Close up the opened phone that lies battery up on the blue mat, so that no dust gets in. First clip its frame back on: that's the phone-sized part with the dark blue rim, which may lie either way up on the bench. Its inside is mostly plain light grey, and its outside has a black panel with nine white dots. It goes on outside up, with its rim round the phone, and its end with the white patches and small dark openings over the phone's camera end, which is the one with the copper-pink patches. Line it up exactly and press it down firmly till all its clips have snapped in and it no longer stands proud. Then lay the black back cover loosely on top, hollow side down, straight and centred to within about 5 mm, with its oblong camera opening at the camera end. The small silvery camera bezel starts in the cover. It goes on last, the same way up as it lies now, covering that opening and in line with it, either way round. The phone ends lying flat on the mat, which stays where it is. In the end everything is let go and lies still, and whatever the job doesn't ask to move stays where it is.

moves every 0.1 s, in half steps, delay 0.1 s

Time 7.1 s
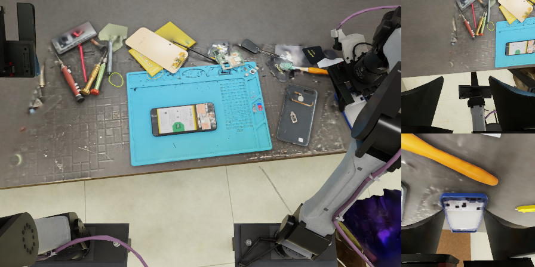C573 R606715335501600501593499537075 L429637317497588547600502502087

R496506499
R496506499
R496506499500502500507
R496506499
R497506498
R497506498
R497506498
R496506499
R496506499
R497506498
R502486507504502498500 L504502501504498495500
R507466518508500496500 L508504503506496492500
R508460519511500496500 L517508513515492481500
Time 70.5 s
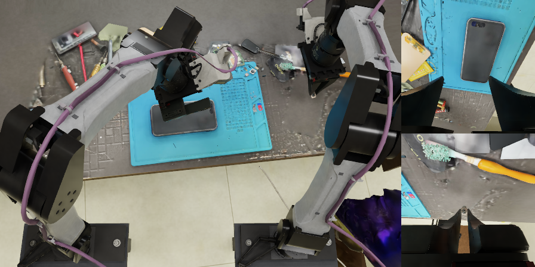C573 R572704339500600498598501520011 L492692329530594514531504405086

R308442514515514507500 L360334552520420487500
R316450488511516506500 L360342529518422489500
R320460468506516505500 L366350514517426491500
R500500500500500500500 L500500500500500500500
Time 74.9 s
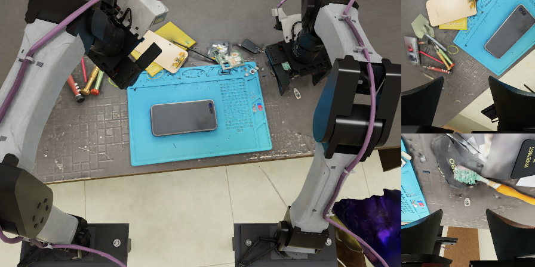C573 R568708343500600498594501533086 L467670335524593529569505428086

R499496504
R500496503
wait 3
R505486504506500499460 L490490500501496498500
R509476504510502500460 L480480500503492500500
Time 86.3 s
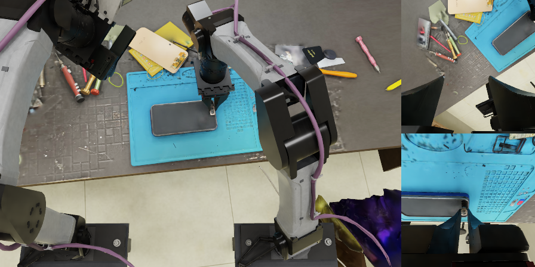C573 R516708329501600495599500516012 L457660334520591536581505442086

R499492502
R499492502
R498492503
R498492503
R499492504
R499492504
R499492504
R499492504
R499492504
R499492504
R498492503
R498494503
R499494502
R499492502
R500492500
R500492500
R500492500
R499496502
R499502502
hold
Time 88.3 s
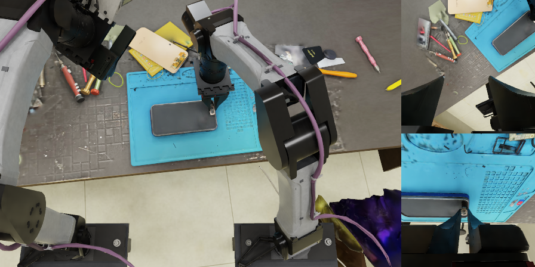C573 R515709329501600496599500516012 L457660334520591536581505442086

hold
R499502502
R498504503
R498506503
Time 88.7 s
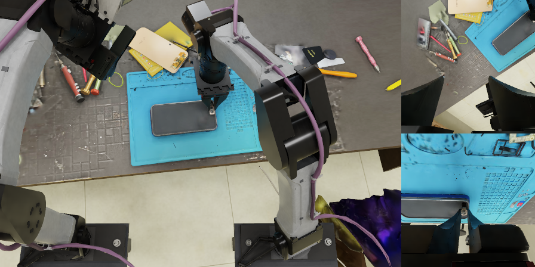C573 R515709329500600497599500516012 L457660334520591536581505442086

R498508503
R498506503500498500500
R499506502
R500506500
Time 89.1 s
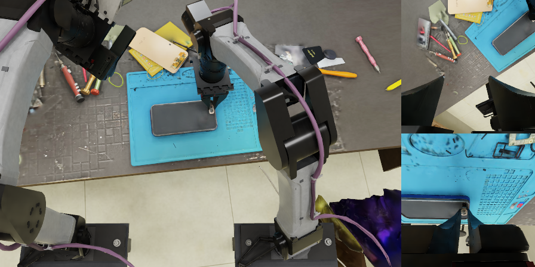C573 R515709330500600497599501516012 L457660334520591536581505442086

R500506497
R500506497
R500506497
R500506497
R501506498
R501506498
R500504497
R501504498
R501504498
R500504497
R501504498
R501504498
R501504498
R501504498
R500504497
R501504498
R501504498
R500504497
R501504498
R501504498
R501504498
R500504497
R501504498
R501504498
R501504498
R501504498
R500506497
R500506497
R500508497
R501508498
R501508498
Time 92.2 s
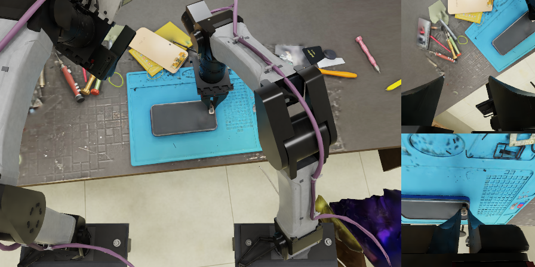C573 R515709330500600498599501516012 L457660334520591536581505442086

R501506498
R501506498497500498509
R500506497498500499509
R500506500498500499506
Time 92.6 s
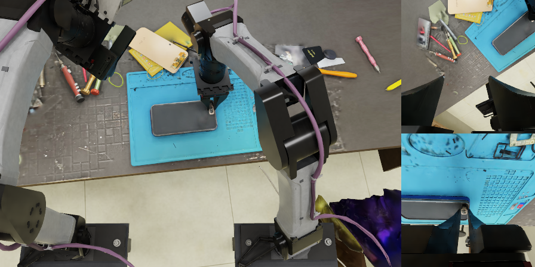C573 R515710330500600498599500516017 L457660334520591536581505442086

R500506497
R500506497
R500506497
R500506497
R500506497
R495488506503500502500
R492470517509500504500
R492464517509500504500
R491458518511500506500
R490446520511500506500
R492434517509500504500
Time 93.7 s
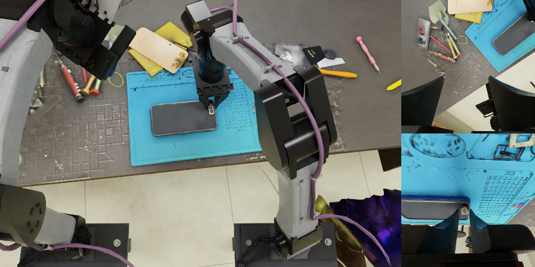C573 R515709330500600498599500516020 L457660334520591536581505442086

R492418517511500506500
R492410517512500507500
R494430511509500504500
R498454503504500501500
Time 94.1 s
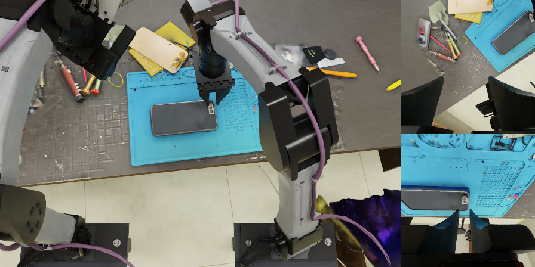C573 R515702330501600497599500516020 L457660334520591536581505442086

R499468502
R498468506
R495470514508502503500
R495472514506502505500
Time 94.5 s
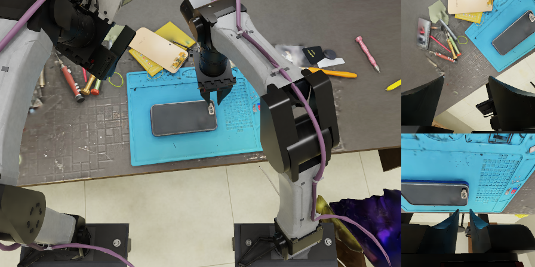C573 R515700329502600495599499517020 L457660334520591536581505442086

R494476511506502505500
R494476511506502505500
R496476509506502505500
R496476509506502505500
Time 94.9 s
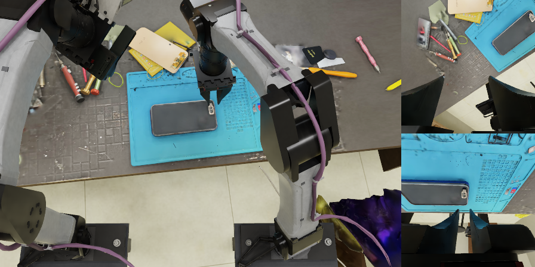C573 R515699329502600495599499517020 L457660334520591536581505442086

R496478509506502505500
R496476509506502505500
R496476509505502504500
R496476509505502504500
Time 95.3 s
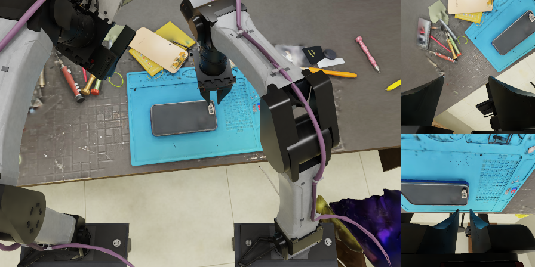C573 R515699329502600495599499517020 L457660334520591536581505442086

R494476511506502505500
R494478511506502505500
R496478509506502505500
R496478509506502505500
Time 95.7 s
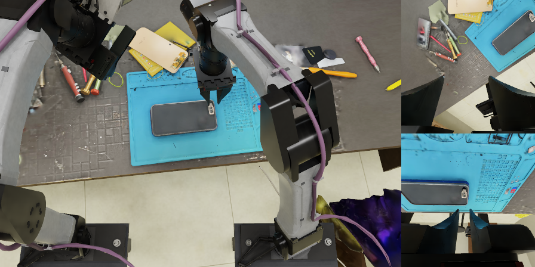C573 R515699329502600495599499517020 L457660334520591536581505441086

R496478509505502504500
R497478508505502504500
R496478509506502505500
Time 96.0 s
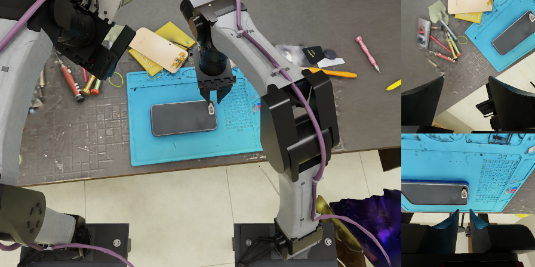C573 R515699329502600495599499517020 L457660334520591536581505441086

R496478509506502505500
R496478509505502504500
R497478508505502504500
R496478509506502505500
R496478509506502505500
R496478509505502504500
R497478508505502504500
R496478509506502505500
R496478509506502505500
R496478509505502504500
R497478508505502504500
R496478509506502505500
R496478509506502505500
R496478509506502505500
R497478508505502504500
R497478508505502504500
R496478509505502504500
R496478509506502505500
done
